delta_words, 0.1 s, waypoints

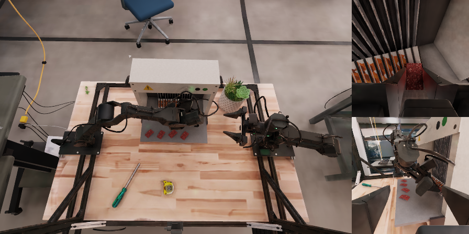R 227 724 298, -99 0 17, 17 5 98, 80. L 67 825 426, 27 62 74, 94 -1 -34, 25. Camera 932, 1 91 41, 100 -1 0

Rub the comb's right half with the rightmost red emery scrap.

L left 33 down 3 away 2 tipleft 1 close 25
